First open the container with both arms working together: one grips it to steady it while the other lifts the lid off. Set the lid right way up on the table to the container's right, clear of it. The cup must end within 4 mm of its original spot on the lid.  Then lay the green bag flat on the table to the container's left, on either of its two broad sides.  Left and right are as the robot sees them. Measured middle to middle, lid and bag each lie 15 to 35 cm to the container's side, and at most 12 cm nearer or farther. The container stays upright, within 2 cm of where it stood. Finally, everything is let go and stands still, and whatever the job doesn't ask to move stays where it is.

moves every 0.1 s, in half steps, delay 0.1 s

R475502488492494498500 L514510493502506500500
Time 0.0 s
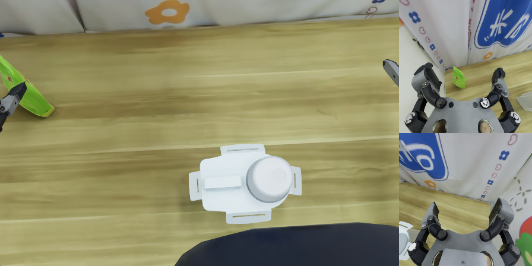C577 R587677329468529590594501533120e589701208 L417667316519526595598501480121e438698201

R449504477484486493500 L527520486502512500500
R434500472484482491491 L533530480502516498500
R432500472484482491491 L535532480502516498500
R437500474484484491494 L531534482500514498500
R437500474486484491493e557478513 L535532480502516498500e489494453
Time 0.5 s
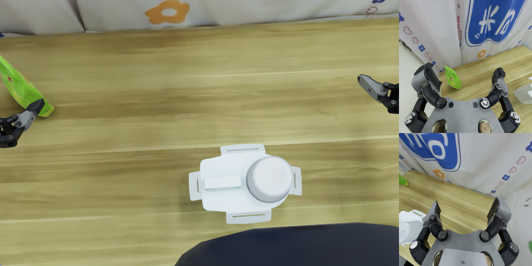C577 R573679323460543581590501544113e594700210 L424672312531523592595502468121e440698195

R434500472485482489494e571470516 L541534478502518496500e481490447
R438506472485482487500 L539540476500518498500
R438502472487482487493 L539540478500518498500
R434504470485480487494e556464543 L541540476502518498500e480486457
R443500475487482489500e564456540 L537534480502516498500e469484456
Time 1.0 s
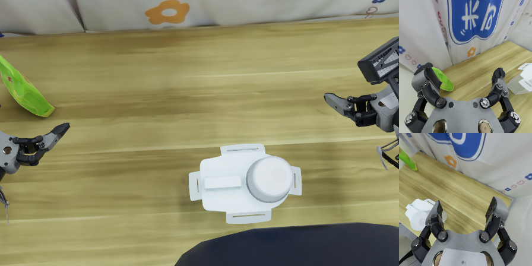C577 R559680316454557568583501556104e604695216 L433679307544520588589501455121e439696187

R449506473487482485494 L542544474498520498500
R442508469485478483494 L550546473500522498500
R455502479491482489500e535458548 L533534482500514498500
R461500482491484487493e541450550 L535532482500514496500e469484474
R458510471485480481494 L546540475502520496500e456478469
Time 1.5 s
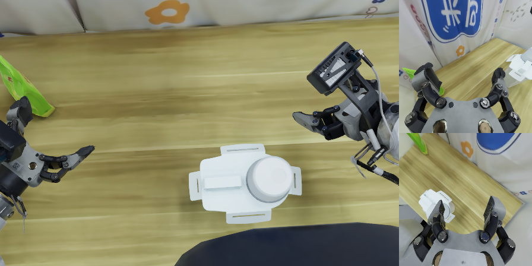C577 R544681308450570550572501570095e615685229 L444688302559516579580501441121e435694179

R463504480491482487500 L535540478498516498500
R469504482493484486494e525444550 L535538480500516498500
R462510472487478483494e526424564 L546542475502522496500e445476485
R475506485493484486500 L533538478498516498500e445474487
R475504487495486486494 L533540478498516500500
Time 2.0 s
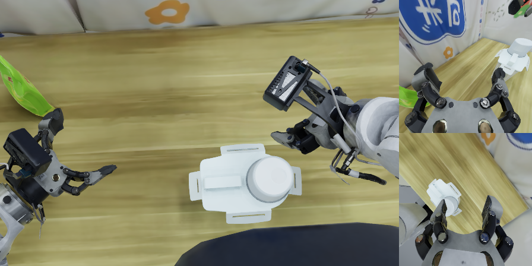C577 R534684301453582533558501581085e620671244 L454696296571512569570501428121e425689175

R463508474489478481495e496434562 L546542473502520496500
R471504482493482486500e501440548 L533532482500514496500e460482504
R479504489497486486494 L533534482500516498500e459484510
R469510476493480482494 L546546473500522498500
R473506480495482486500e485444543 L535536480498516498500
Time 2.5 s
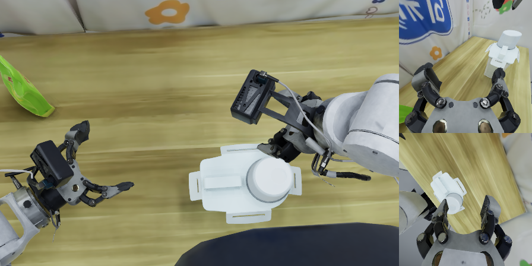C577 R526686295460590520545500589077e619659256 L464705291581510558558501419121e417686176

R477504485497482484494e479442543 L533530484500514496500e469490520
R471508476493478480494 L541538478502520494500e458486532
R477506483497484486500 L531538480500516498500
R479506485499484486494 L531536484500514498500
R473510474495478480495e455436543 L543540478502518496500e474494541
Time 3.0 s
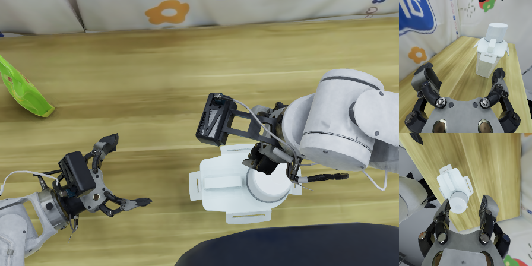C577 R519689289471595509530500596069e611647267 L473714286589506546546500411121e412685181

R477506483497482484500e464440534 L533532484500514498500e466488538
R481506487501482484494 L531538482498516500500
R477508481499480482494 L537538480500518496500
R477508479497482486500e455454523 L533532484500514496500e485498543
R483506487501486486494e461454518 L527526488500512498500e479492543
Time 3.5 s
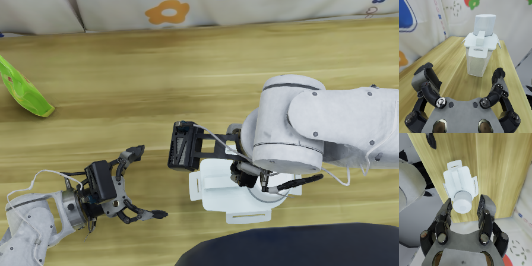C577 R513691283484599502512500599061e601636275 L482722281594503533533500406121e409685190

R487506489501486486494 L523528485500514500500
R485506485501486488500 L521524489500512498500
R489504489501490490500e467460508 L516518493500508498500
R490502491500492494500e476452505 L512512495e487492525
R494502500502494494500 L510510495500504500500e482488527
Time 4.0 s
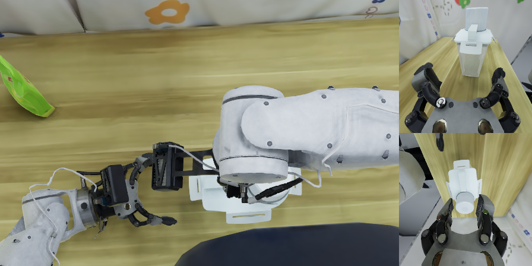C577 R510693280494600500501500600055e592627278 L488727278597501524524500403121e407685198

R494502496500494494500 L508514492500506502500
R494502494500494494500e478464501 L508510496500506500500
R494502494500494494500e476452499 L508508496
R496502500502494494500 L510508497500504498500
R494502500502496496500 L508508496e493494524
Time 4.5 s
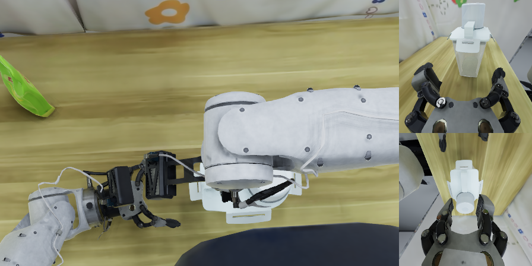C577 R508693278499600500496500600055e587619279 L490730276598501520520500402121e406684202

R496502498e486474497 L504506500e489490519
Re492476496 L500504498
R502498504
hold
hold
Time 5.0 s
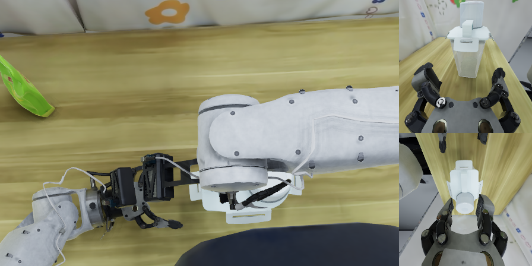C577 R508693278500600501495499600055e585615278 L491731276598500519519499402121e405683204

hold
R502520498 L524506501500506500500
R504542496 L548514503500512500500
R509562490 L562516504500514500500
R509572488e486502503 L562514506500514500500
R507552488e484488501 L542510504500510500500e518504539
R508542496 L536508504500508500500e514500537
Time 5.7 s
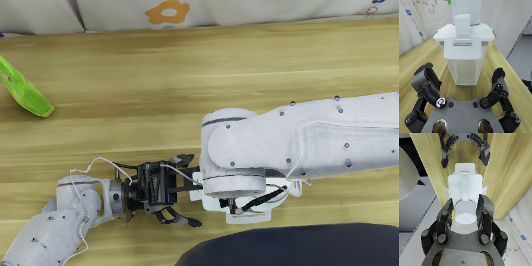C577 R509706277499600500495500600055e583618279 L503734277600500510510500400121e412687212

R502550500 L540514502500510500500
R502552498 L530506502500506498460
R502544496 L510502501500502500460
R500524498500500500460 L500502500500500502460
R500510498498500500460 L500502500500500500460e494494508
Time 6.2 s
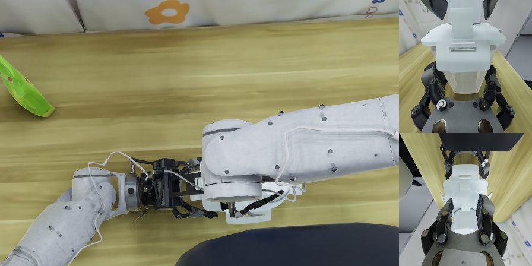C577 R509716276500600501494499600048e581621280 L509735277600500505505500400092e415688218

R498502500500500500460 L500502498500500500460e494494508
R500500500500502500476 L498502498500500502460
R500500500500500500481
R500500500500500500481
R500502500500500500481
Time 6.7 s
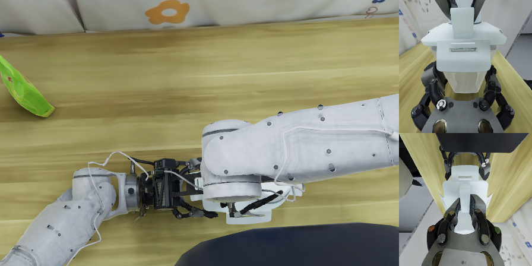C577 R509717277500600501494499600020e581621280 L509735277600501505505500400092e415687218

R500492500
R500482498
R500470500
R500466502e502470494
R500472504e500470494
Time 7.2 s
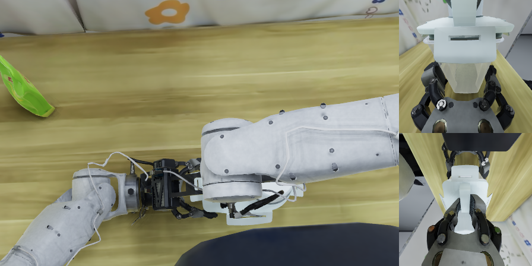C577 R509713276500600500495500600020e581620280 L509735277600500506506500400092e414687218

R500478504 Le495492514
R500482500 Le493492516
R500482500
R500484502
R502484502e498476494
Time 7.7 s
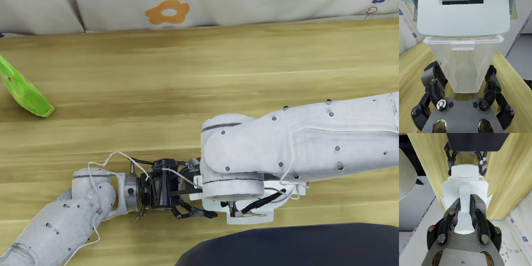C577 R509708276500600501495500600020e581615279 L509735277600501505505500400092e413686220

R502484502e496474494
R502486502
R500492500 Le497494512
R500496500 Le497494512
hold
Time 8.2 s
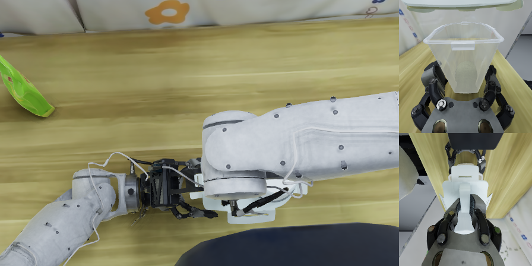C577 R509706276500600501495499600020e581612278 L509735277600500506506500400092e413685220

hold
hold
hold
hold
hold
R514500505500508500490 L500500500500500500529
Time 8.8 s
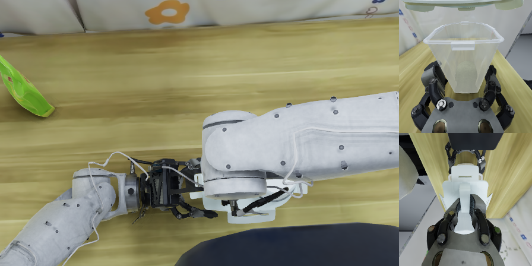C577 R509705277500600501495499600020e582611278 L509735277600501506506500400092e412685221

R529500510500516500490 L500500500500500500529
R549500517500522500490 L472500498500492498525
R557500517500526500490 L444496497500482496508
R559502519500528500490 L428496500498472498500
R557502517500528500490 L430492506498468498500
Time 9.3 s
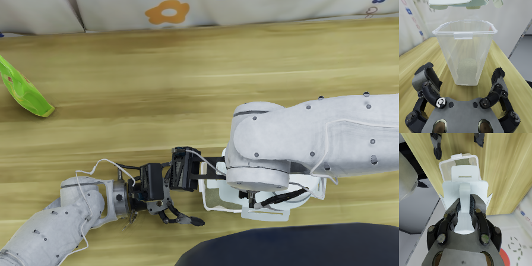C577 R518705279500600501509499600020e590611276 L503736277599500512512500401119e409684218

R537500512500518500490 L456492503500478498500
R539500512500518500490 L467494512500476498500
R553500517500526500490 L462490526500466498500
R563502520500530500490 L456494527500462500500
R563502520500530500490 L458492528500464498500
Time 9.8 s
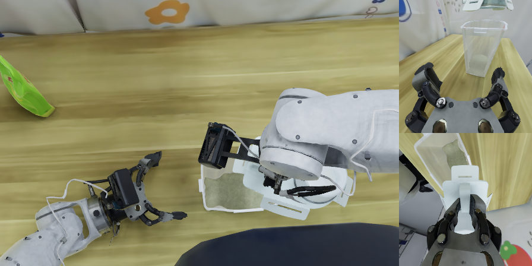C577 R532705283501600501532499595020e602612271 L488735282591500541541500409119e402681205

R563502520500530500490 L456492527500464498500
R563500520500530500490 L454492527500462498500
R561502518500530500490 L452492527498462498500
R559506517500530500490 L452492527498462498500
R559510517500530500490 L446492529500462500500
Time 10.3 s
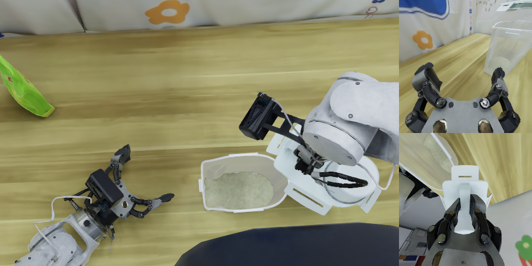C577 R547705288501600501555499583020e615613263 L475734290571501570570500429119e401679196

R557512519500530500490 L442492527500462498500
R555518519500530500490 L438490526500462498500
R551524519500528500490 L436490526500464498500
R531518512500518500490 L463492518500478498500
R528524508500518500490 L461492516500480498500e513508479
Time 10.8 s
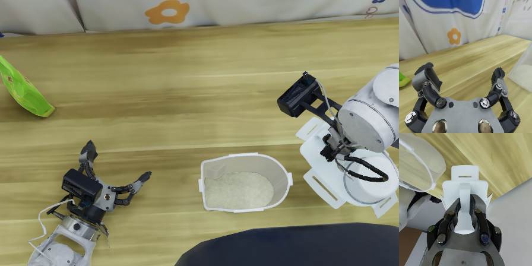C577 R559709292501600500573499569020e623616257 L461733296547501589589500453119e402679189

R531532510500522500490 L443490523502472498500e517508475
R530530508498518500490 L449492519502476498500
R524536507500518500490 L451494517500476498500
R522548507500522500490 L437492520500472498500
R522546503498520500490 L445490519500476498500
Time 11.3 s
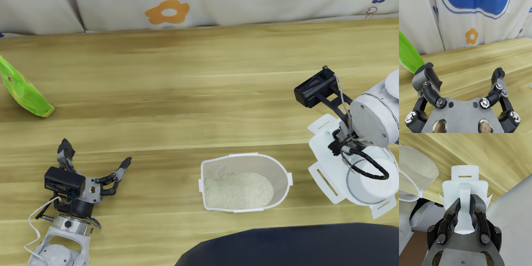C577 R566716295500600501584500555020e625620255 L447732301525501597597500475119e405681185

R516550501498516498490 L443492519500476498500
R510558503500516498490 L435490520502472498500
R506556498498514500490 L439492518502474500500
R506560496498514500490 L439494518500472500500
R506570500500518500490 L431494520500466498500
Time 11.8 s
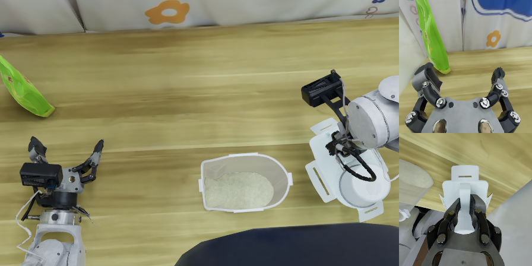C577 R568729295500600500591500542020e624626257 L431731306502501600600501498119e407682184

R504552498498512498490e496536508 L455494513502476498500e526516496
R504546496498510498490e496536506 L469496510502478498500e530518496
R500548500500512500490 L467498508500474498500
R504550496498512500490 L472496506500476498500
R502530498 L482494507502486498500
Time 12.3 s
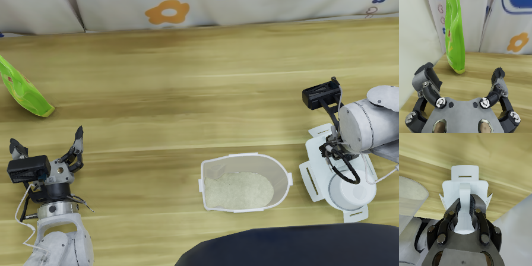C577 R569742296500600500595500531020e623634259 L420731308479501598598500521119e413686183

R502524500 L484494507502486498500
R500526502500502500490 L480496507502480500500
R502526500 L482496507502480498500
R502522500500502500490 L486496505500484498500
R500512500 L490496503500490500500
